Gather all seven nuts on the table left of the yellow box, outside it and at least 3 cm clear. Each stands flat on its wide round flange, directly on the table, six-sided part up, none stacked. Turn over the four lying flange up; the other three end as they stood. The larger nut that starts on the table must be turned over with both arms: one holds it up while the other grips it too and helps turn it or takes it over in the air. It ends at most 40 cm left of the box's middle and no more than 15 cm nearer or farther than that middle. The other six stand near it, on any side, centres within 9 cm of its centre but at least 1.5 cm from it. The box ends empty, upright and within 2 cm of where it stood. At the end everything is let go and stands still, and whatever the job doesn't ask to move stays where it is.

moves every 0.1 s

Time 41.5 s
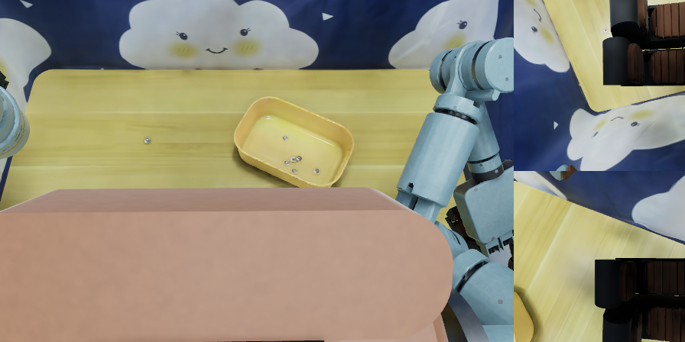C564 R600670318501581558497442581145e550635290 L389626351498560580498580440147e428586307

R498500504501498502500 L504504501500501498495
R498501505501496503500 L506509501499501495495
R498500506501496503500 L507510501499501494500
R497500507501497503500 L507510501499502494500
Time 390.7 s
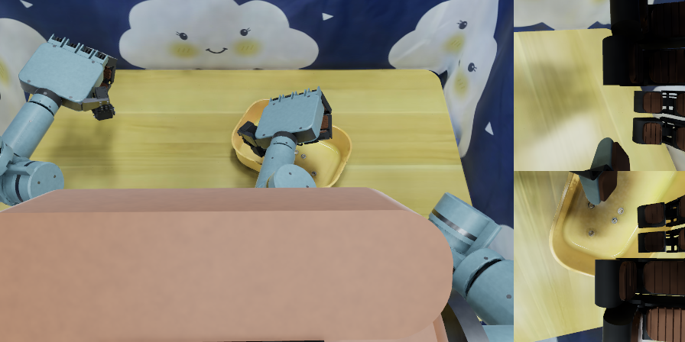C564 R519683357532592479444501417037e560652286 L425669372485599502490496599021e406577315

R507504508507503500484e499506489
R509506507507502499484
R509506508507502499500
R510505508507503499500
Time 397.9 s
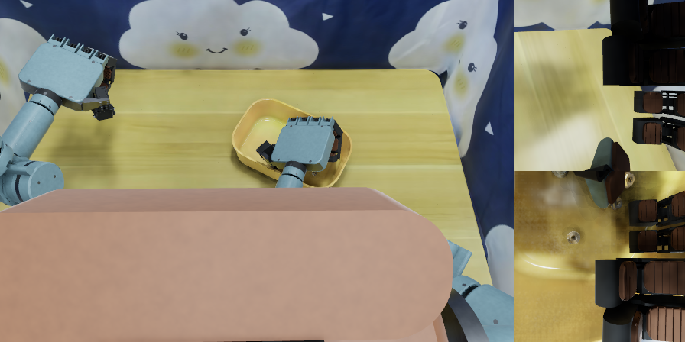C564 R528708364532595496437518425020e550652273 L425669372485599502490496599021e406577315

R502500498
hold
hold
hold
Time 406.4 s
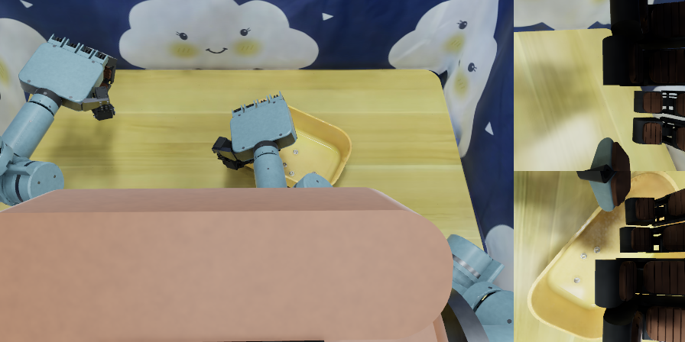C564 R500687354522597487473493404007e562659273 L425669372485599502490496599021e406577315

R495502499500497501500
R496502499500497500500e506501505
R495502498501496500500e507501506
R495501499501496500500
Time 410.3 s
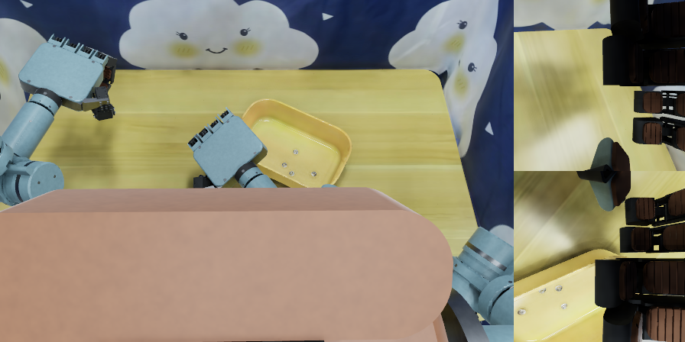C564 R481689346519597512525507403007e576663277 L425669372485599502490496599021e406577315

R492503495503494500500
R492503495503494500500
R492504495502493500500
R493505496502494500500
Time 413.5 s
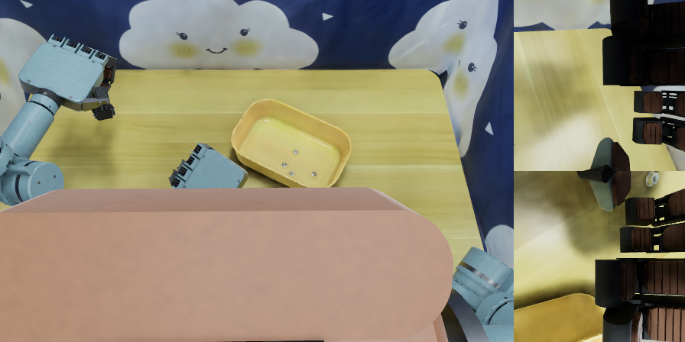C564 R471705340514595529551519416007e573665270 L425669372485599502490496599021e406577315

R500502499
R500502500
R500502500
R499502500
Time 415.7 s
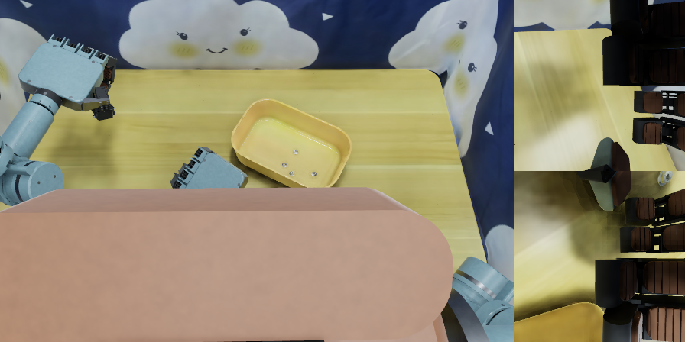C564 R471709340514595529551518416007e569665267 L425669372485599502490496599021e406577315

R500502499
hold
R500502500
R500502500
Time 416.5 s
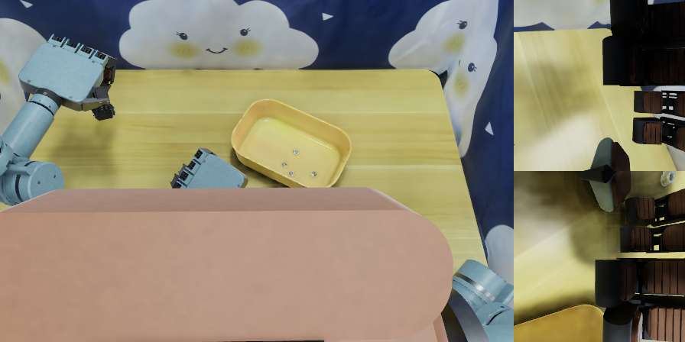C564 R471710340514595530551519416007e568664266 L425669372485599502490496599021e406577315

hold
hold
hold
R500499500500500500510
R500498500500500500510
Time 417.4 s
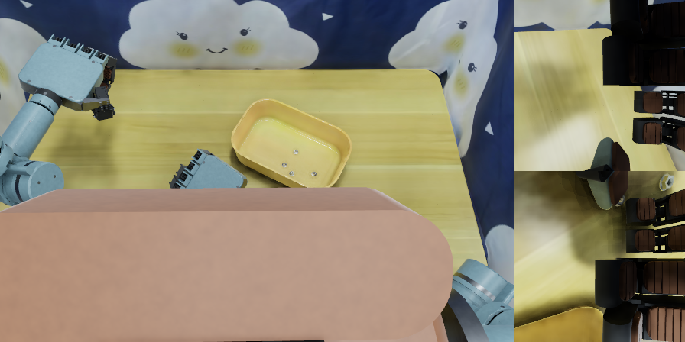C564 R470709339514595529551518416013e570665267 L425669372485599502490496599021e406577315

R500490500500500500508
R500486500500500500507
R500476501
R500467501
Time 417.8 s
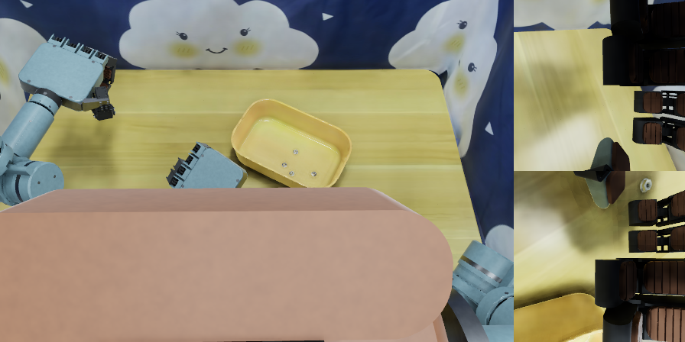C564 R470701339514595528551517416019e575664274 L425669372485599502490496599021e406577315

R500464501
R500465501
R500480500
R500495500
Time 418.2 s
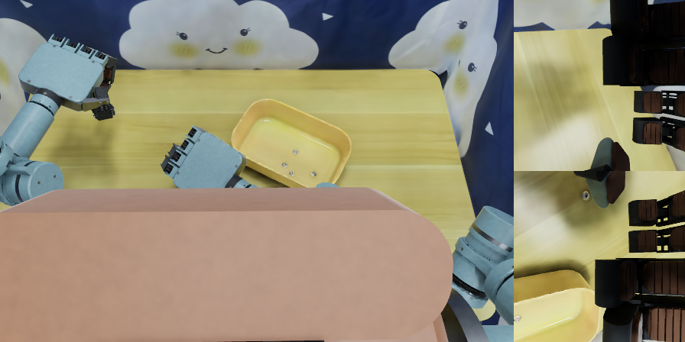C564 R470689339513595529552519416019e580661284 L425669372485599502490496599021e406577315

hold
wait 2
R501490510499508499500
R503480521499515498500
R496470523498516497500
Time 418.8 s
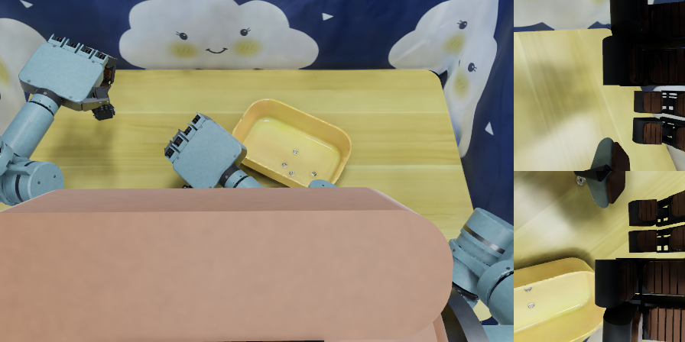C564 R472686344519595526541516410019e575660283 L425669372485599502490496599021e406577315

R490464525496517496500
R494468524497516497500e456482498
R502476522498516498500e464484493
R506488514498513500500
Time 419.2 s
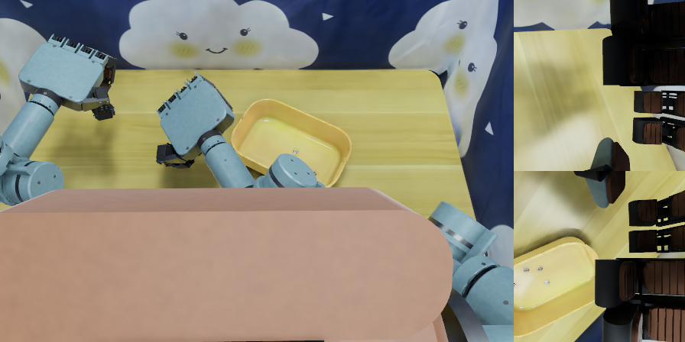C564 R472673356530594514515510402019e557652283 L425669372485599502490496599021e406577315

R507495508499508499500
R509497508499507499500
R509497508500508500500
R507498506500506499500
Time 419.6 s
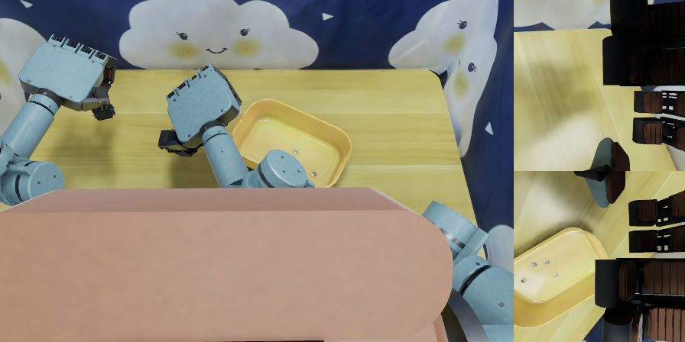C564 R476672359533594510503509400019e554650282 L425669372485599502490496599021e406577315

R508500504500505499500
R511502504500505500500
R512503504500505500500
R513503504500506500500
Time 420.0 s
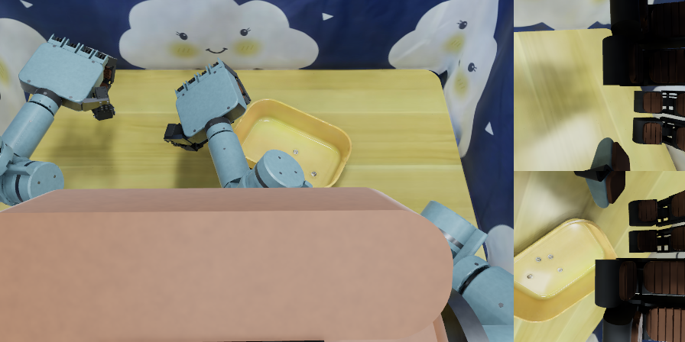C564 R480672361534594507495510401019e553650282 L425669372485599502490496599021e406577315

R512503504500506500500
R512503504500505500500
R508502502500503500500
R508503501501503500500
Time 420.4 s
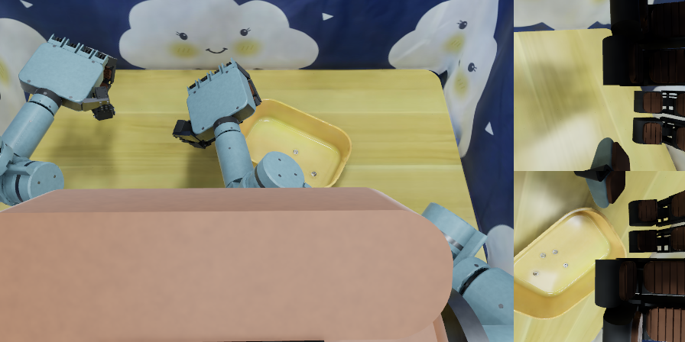C564 R485674363534594505488510401019e553650281 L425669372485599502490496599021e406577315

R512504502501505500500e504501503
R513505502500505500500e505501504
R512504502501504499500
R512505501501504500500
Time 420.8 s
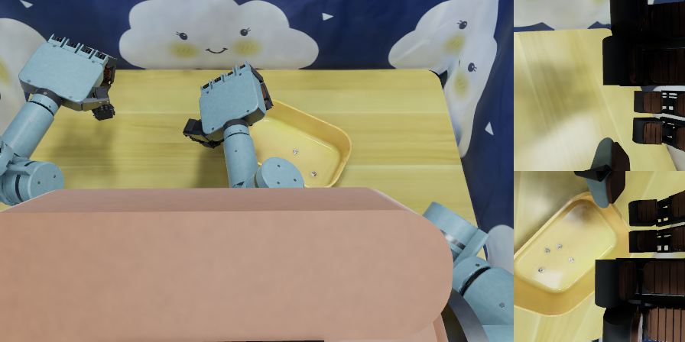C564 R490676364534594503481511402019e554651282 L425669372485599502490496599021e406577315

R513505501501504500500
R513505502501505500500
R510504501500504500500
R510504500500503500500
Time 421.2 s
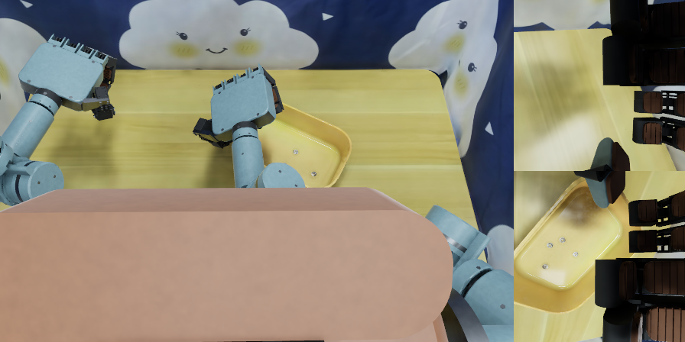C564 R494677364534594502475511404019e555652281 L425669372485599502490496599021e406577315

R512504501501504501500
R513505501502504500500
R512505500501504500500
R512505500501505500500
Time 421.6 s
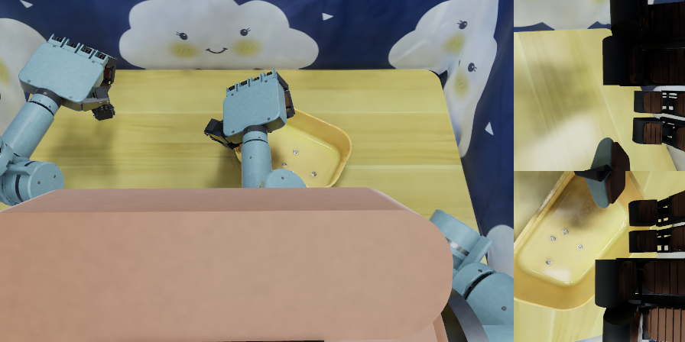C564 R501680365533594502468513406019e557654280 L425669372485599502490496599021e406577315

R512505501501505500500
R513505500501504500500
R510504500501503500500
R510504500501503500500
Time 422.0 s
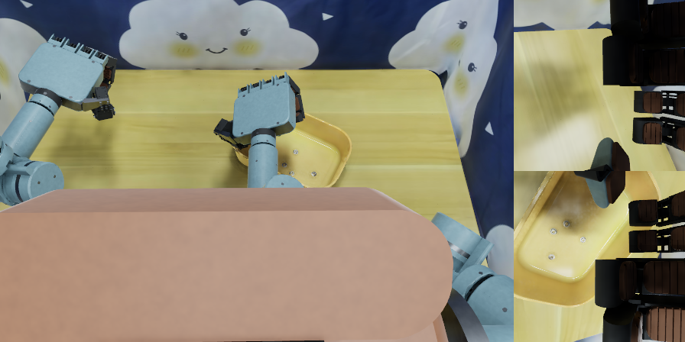C564 R506682365533594501463514408019e558655279 L425669372485599502490496599021e406577315

R512504500502504500500
R513505500502505500500
R512505500501505500500
R513505500501504500500
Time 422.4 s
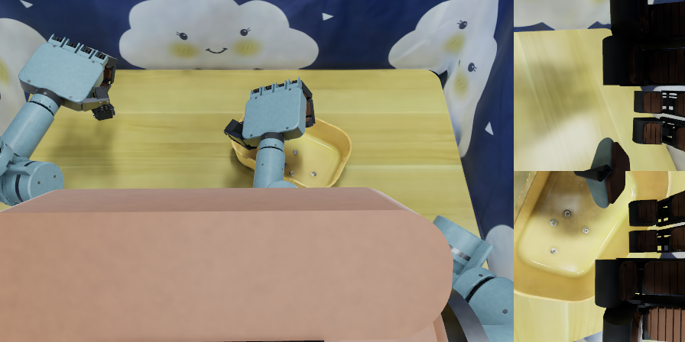C564 R511684365533594501456516412019e559656278 L425669372485599502490496599021e406577315

R513505500502504501500
R513505500502505501500
R509503500501503500500
R506506500500502499500
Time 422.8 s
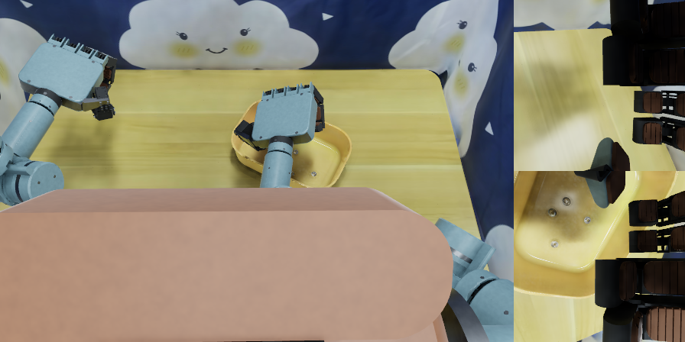C564 R515685366532595501451518414019e560657278 L425669372485599502490496599021e406577315

R507510501500503500500
R507511502500504500500
R507511502501504500500e492498495
R507511501501503500500e493499494
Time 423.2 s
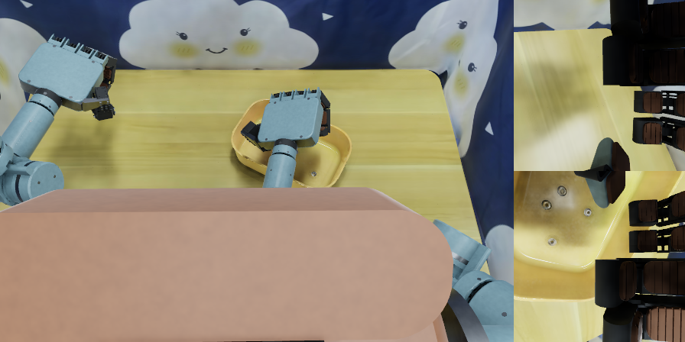C564 R520690367532595501446519418019e558656277 L425669372485599502490496599021e406577315

R507512501500503500500
R506510501500503500500
R503508501
R500509500
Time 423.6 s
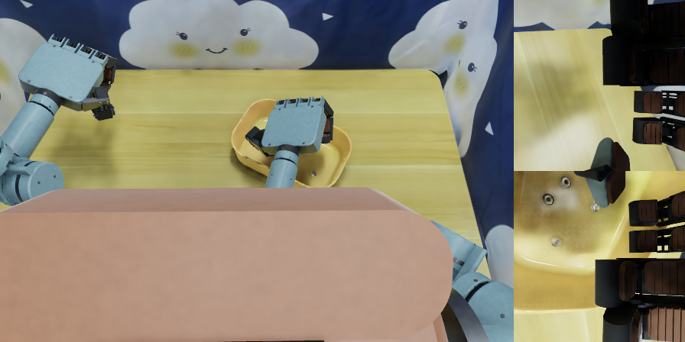C564 R522696367532595499443518420020e556656276 L425669372485599502490496599021e406577315

R500509500
R500507500
R500506500
R500506500
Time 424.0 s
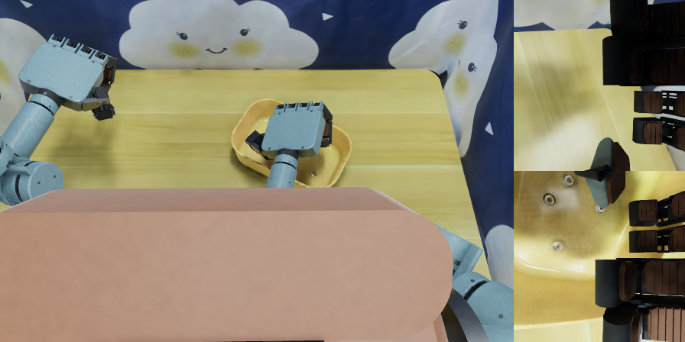C564 R522699366532595499443518420020e555655276 L425669372485599502490496599021e406577315

R500506500e493497496
R500505500e492497495
R500505500
R500504500
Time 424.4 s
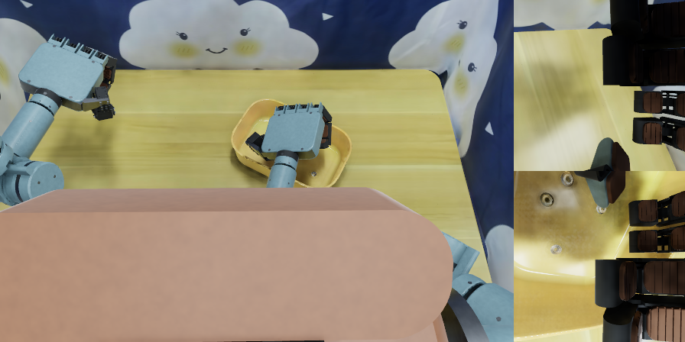C564 R522701367532595499443518420020e553654275 L425669372485599502490496599021e406577315

R500503500
R500503500
R500503500
R500503500
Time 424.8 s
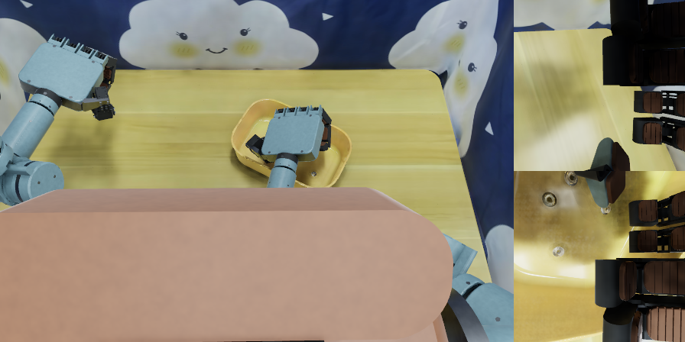C564 R522703367532595499443518420020e552653274 L425669372485599502490496599021e406577315

R500502500
R500501500
R499502500e494496499
R499502501e493495499
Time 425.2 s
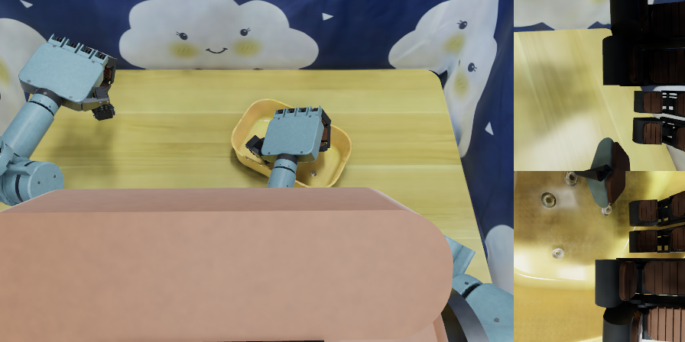C564 R522704367532595499443518420020e551653274 L425669372485599502490496599021e406577315

R500502500
R500502500
R500502500
R500502500
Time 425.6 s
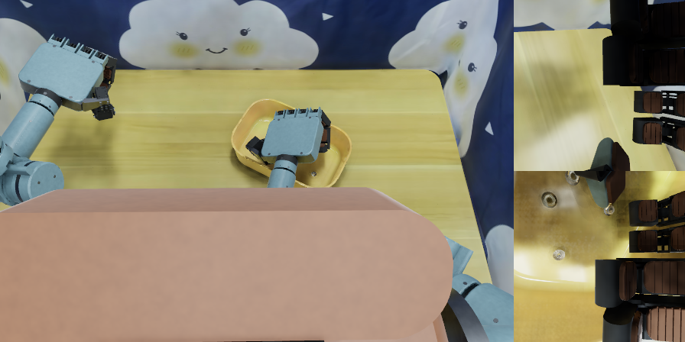C564 R522705367532595499443518420020e550652274 L425669372485599502490496599021e406577315

R500502500
R500502500
hold
hold
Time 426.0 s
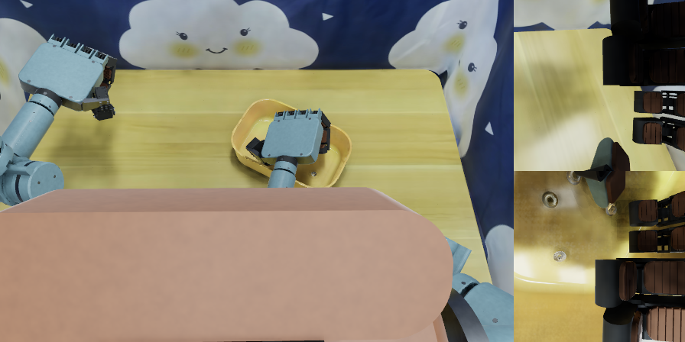C564 R522706367532595499443518420020e549651274 L425669372485599502490496599021e406577315

Re496496500
Re496496500
hold
hold
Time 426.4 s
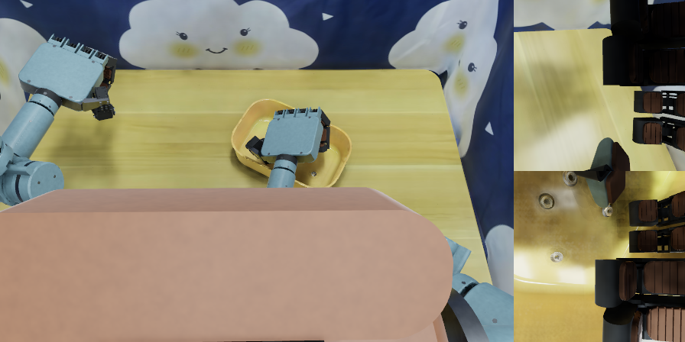C564 R522705367532595499443518420020e549651274 L425669372485599502490496599021e406577315

hold
hold
hold
hold
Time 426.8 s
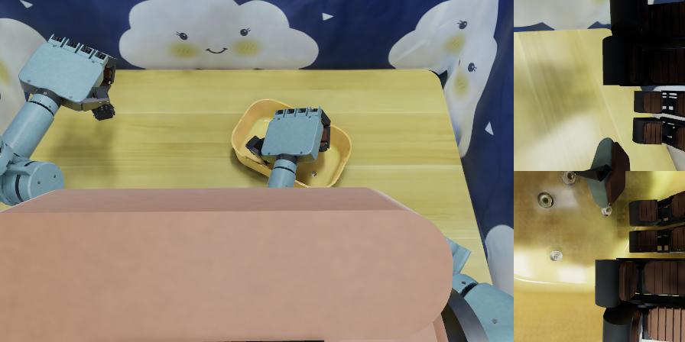C564 R522705367532595500443519420020e549651274 L425669372485599502490496599021e406577315

hold
R500500500
R501501499
R502501498
R502501499500501500500
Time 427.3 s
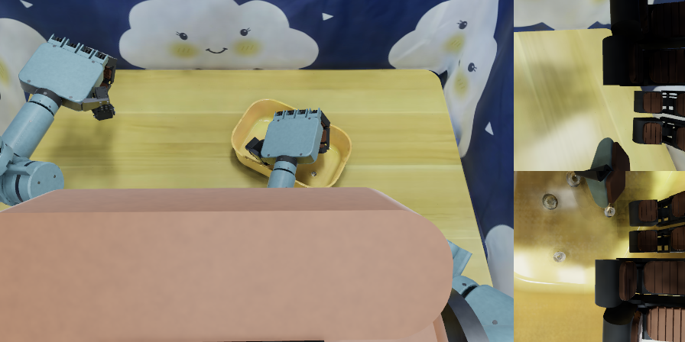C564 R522706366532595499443518420020e549652273 L425669372485599502490496599021e406577315

R502501499e499498501
R502501498
R502501499
R503501499
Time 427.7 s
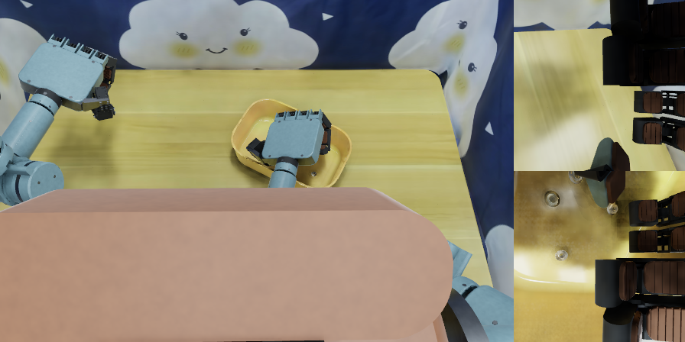C564 R522706366531595499443518420020e549652273 L425669372485599502490496599021e406577315

R502501499
R502501499
R502501499500501499500
R502501498
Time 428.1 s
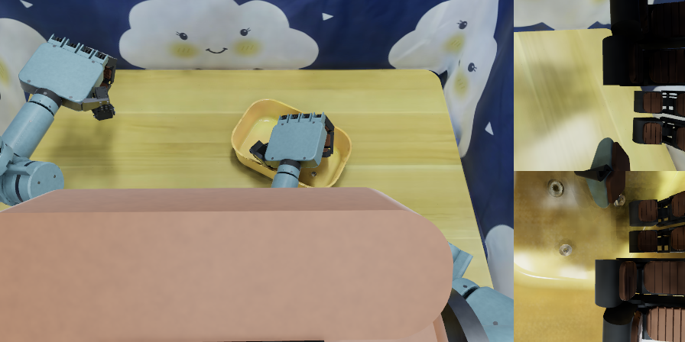C564 R524707365532595498442518421020e550652272 L425669372485599502490496599021e406577315

R502500499
R502501499
R501501499
R500502500
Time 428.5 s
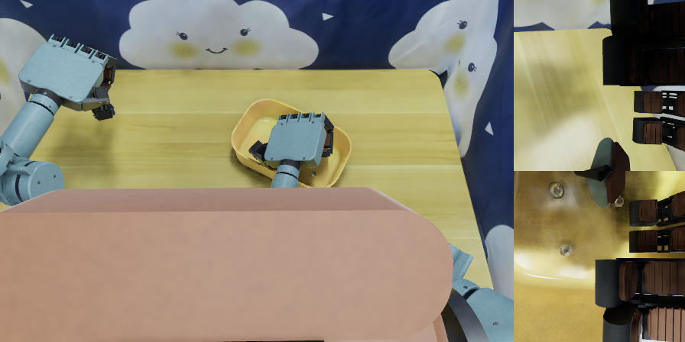C564 R524707365532595499442519421020e550653272 L425669372485599502490496599021e406577315

R500503500
R500500500
R500500500
hold
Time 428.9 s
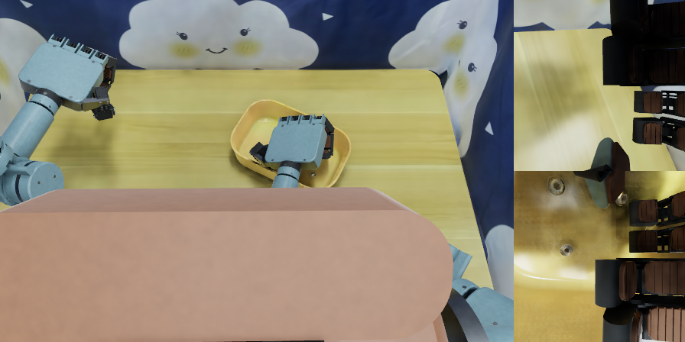C564 R524708365532595499442518421020e549652272 L425669372485599502490496599021e406577315

hold
hold
hold
R500499500
hold
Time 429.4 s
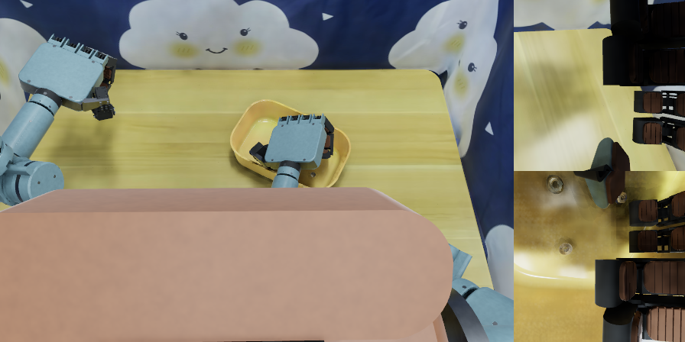C564 R524707365533595499442519420020e549652272 L425669372485599502490496599021e406577315

R500499501
R500499502
R501500502
R500499502
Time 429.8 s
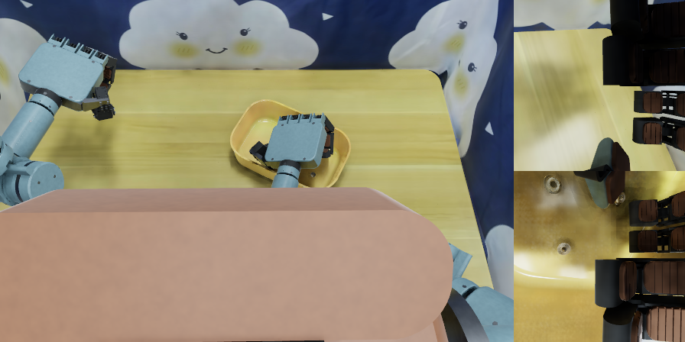C564 R524707365533595498442519421020e549652272 L425669372485599502490496599021e406577315

R500500501
R500501501
R500502500
hold
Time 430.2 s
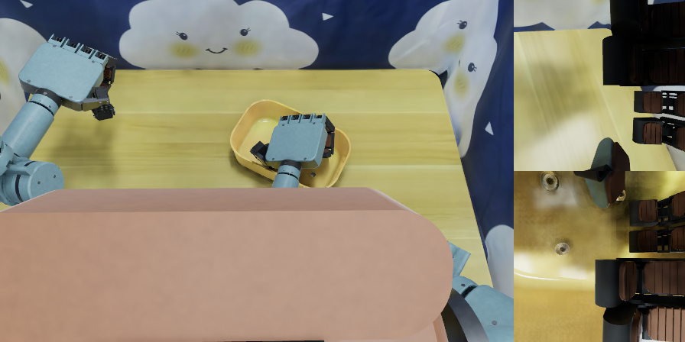C564 R525708366533594498442519421020e549651273 L425669372485599502490496599021e406577315

R500501500
hold
R500500500
hold
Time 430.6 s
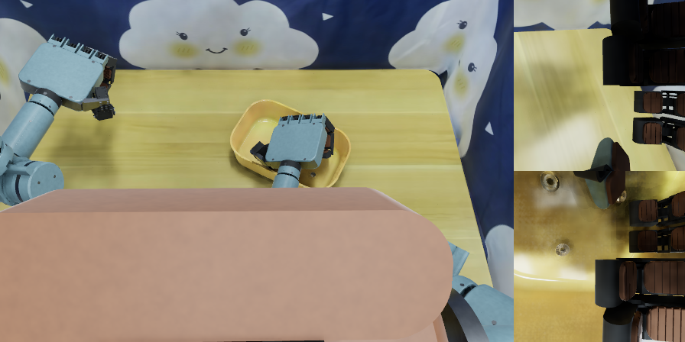C564 R524708366533595498442519421019e548651273 L425669372485599502490496599021e406577315

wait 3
R500499500
R500498500
R499499500
R498500501
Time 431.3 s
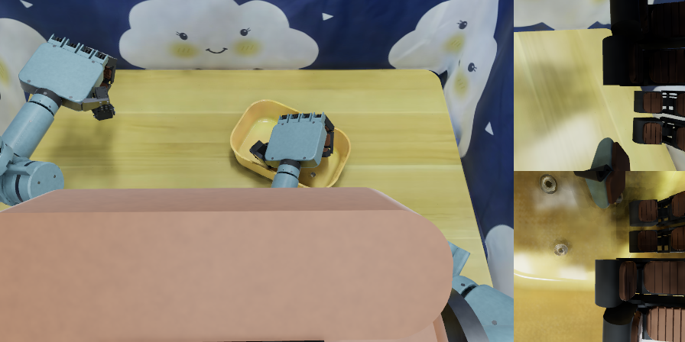C564 R524708366532595498442519421019e548651273 L425669372485599502490496599021e406577315

hold
hold
hold
hold
R500500500500498500500
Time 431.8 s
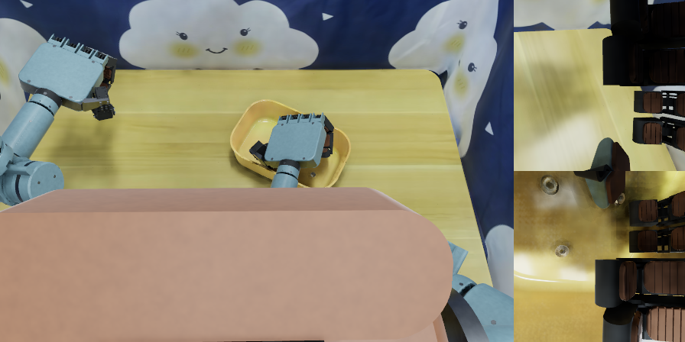C564 R523707366533595499443519420020e548651273 L425669372485599502490496599021e406577315

R500500500500496500500
R501502500
hold
R500500500
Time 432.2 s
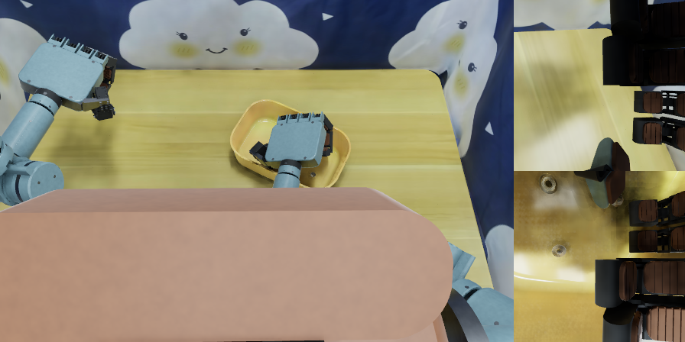C564 R524708366532595499445519419019e551653272 L425669372485599502490496599021e406577315

R500501500
hold
hold
hold
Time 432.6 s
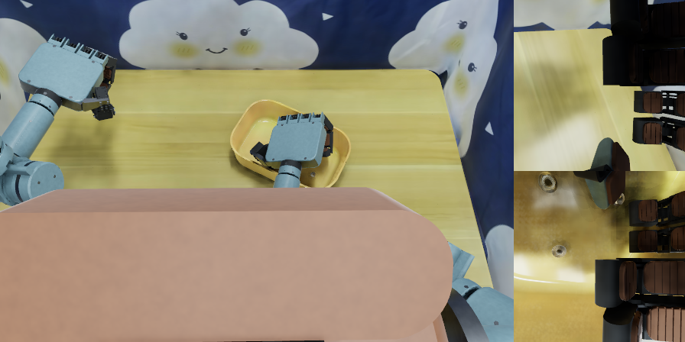C564 R524708366532595500445519419019e551653272 L425669372485599502490496599021e406577315

hold
hold
hold
hold
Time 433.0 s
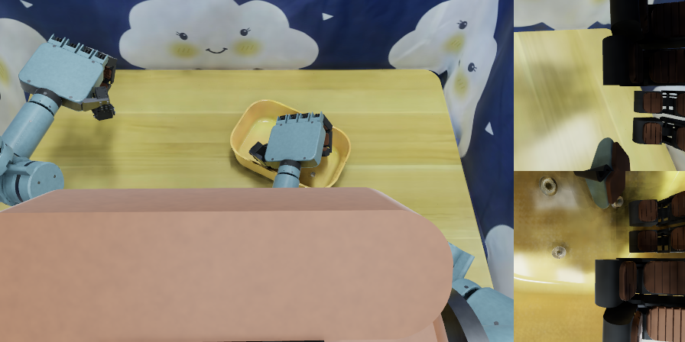C564 R523708366532595500445519419019e551653272 L425669372485599502490496599021e406577315

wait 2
R500499500
R501499499
R502500499
R502500499
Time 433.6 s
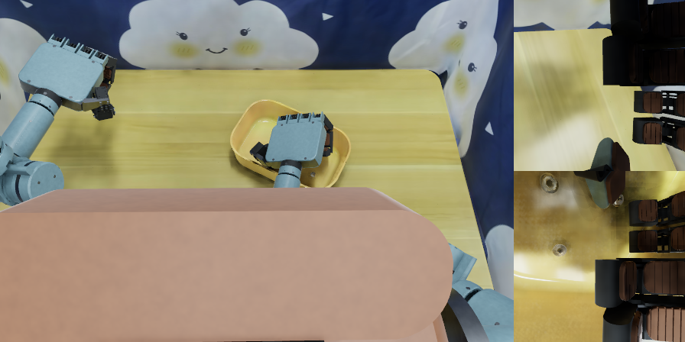C564 R524708366532595500445519419019e552654272 L425669372485599502490496599021e406577315

hold
hold
hold
R500501500
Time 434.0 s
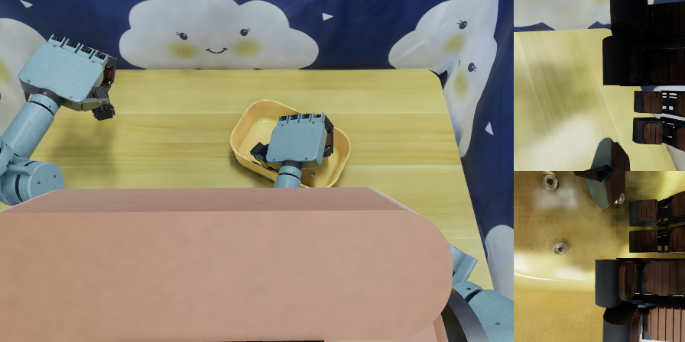C564 R524708366532595500445519419019e552654272 L425669372485599502490496599021e406577315

R500502499
hold
hold
hold
hold
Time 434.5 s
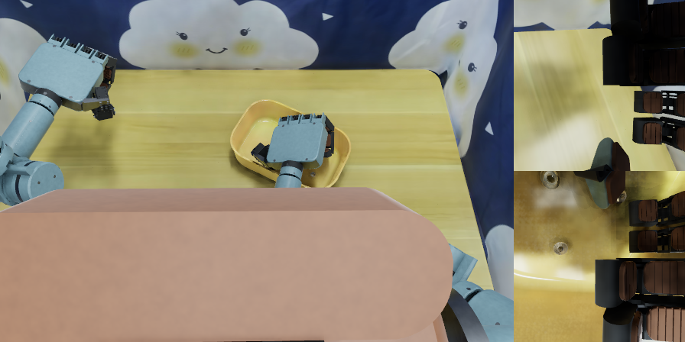C564 R524708366532595500445519419019e552654272 L425669372485599502490496599021e406577315

hold
R500499500
hold
R500499501
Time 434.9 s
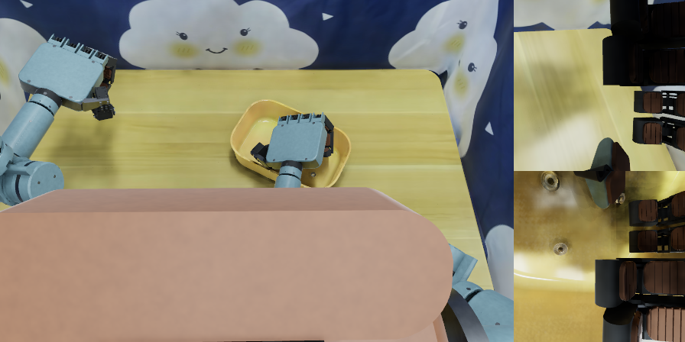C564 R524708366533595500445519419019e552654272 L425669372485599502490496599021e406577315

R499499500
hold
hold
R500501500
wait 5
R500502500500501500494
